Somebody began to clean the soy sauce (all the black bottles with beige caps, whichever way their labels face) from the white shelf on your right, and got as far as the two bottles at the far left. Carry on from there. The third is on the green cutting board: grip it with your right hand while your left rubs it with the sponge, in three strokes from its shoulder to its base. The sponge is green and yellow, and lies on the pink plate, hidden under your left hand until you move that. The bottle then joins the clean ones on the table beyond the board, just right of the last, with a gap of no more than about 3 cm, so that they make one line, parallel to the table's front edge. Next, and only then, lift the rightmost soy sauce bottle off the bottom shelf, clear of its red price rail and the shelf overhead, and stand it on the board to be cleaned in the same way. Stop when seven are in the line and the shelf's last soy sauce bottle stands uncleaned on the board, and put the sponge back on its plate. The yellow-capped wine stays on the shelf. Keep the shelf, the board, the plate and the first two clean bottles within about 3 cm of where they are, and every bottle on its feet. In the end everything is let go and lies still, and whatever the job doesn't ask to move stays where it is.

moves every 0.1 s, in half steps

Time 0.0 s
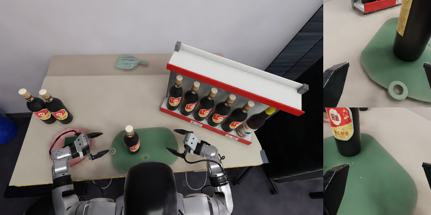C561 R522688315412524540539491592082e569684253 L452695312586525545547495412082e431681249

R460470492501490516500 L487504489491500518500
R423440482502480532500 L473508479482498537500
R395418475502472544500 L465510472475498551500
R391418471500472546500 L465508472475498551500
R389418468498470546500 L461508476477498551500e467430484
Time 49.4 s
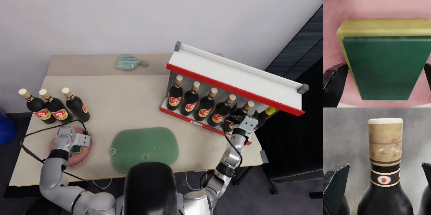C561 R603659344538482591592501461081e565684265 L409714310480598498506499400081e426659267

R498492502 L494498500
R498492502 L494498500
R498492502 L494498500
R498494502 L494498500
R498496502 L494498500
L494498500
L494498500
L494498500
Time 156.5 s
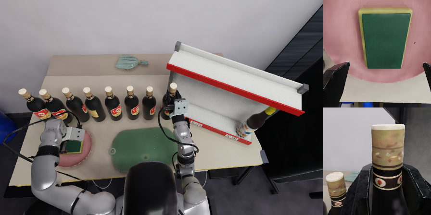C561 R518646351474481595596499527028e538686281 L410699311489599499507500400081e425649266

R417476390516426503490
R415482392516426503490
R415484394516426505490
R415484394514428507490
R415486394514438507490
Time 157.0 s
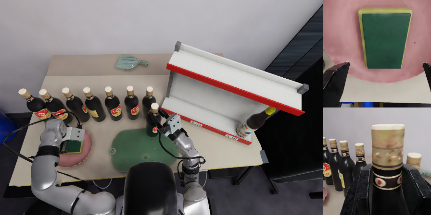C561 R499651329428482567569499573028e543691273 L410699311489599499507500400081e425649266

R417486392514448509490
R421488396513462511490
R425488400511472513490
R447498429513482513490
R474512459513488511490
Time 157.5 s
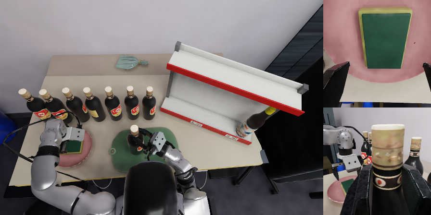C561 R483656310414481547547500588028e541695266 L410699311489599499507500400081e425649266

R495514488512496509490
R498506494510498508490
R502492496508500508490
R504492500504502506490
R506498502502504504490
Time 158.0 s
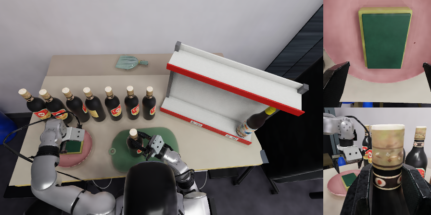C561 R482663310413482545546499589028e544696261 L410699311489599499507500400081e425649266

R506506504498504502490e512498497
R504504504e510498501
R502502504
R504502506
R504502504
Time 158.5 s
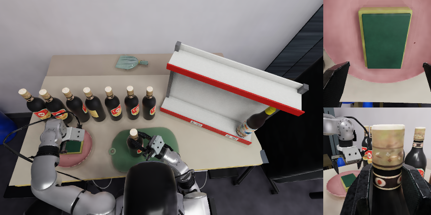C561 R482663310413482546547499588028e545696260 L410699311489599499507500400081e425649266

R504502504
R504502504
R504502504
R504502504
R504502504
R504502502
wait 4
R502502500500500500540
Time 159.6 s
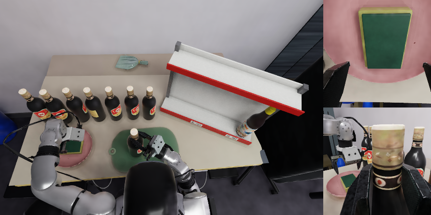C561 R482663310413481546547500588031e546696260 L410699311489599499507500400081e425649266

R502502500500500500540
R529502485500500500540
R556504471500500498528
R572502462500492500513
R576502464502484502505
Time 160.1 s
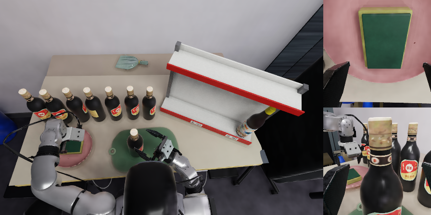C561 R492665306413483546546501589081e552695253 L410699311489599499507500400081e425649266

R581512476504470502500
R587522484504458502500e563468483
R562516497502472504500e542478498
R532504500500488506500
R508498498
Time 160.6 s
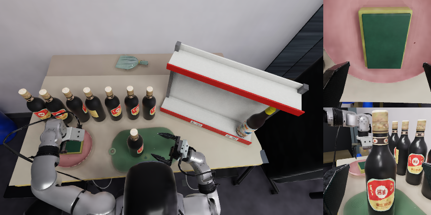C561 R504668303406481528529500596081e561692249 L410699311489599499507500400081e425649266

hold
hold
hold
hold
hold
hold
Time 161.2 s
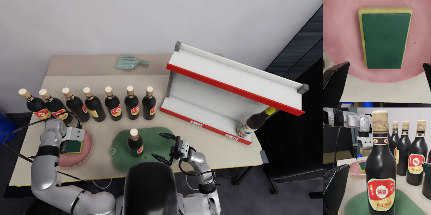C561 R505668303406481528528500596081e561692249 L410699311489599499507500400081e425649266

hold
hold
hold
hold
hold
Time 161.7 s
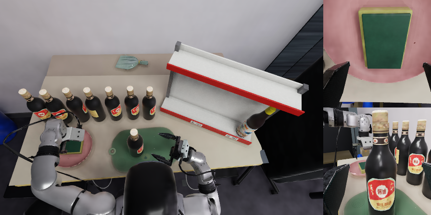C561 R505668303406481528528500596081e561691249 L410699311489599499507500400081e425649266

hold
hold
hold
hold
hold
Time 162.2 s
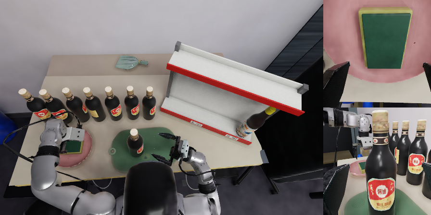C561 R505668303406481528528500596081e561691249 L410699311489599499507500400081e425649266

done
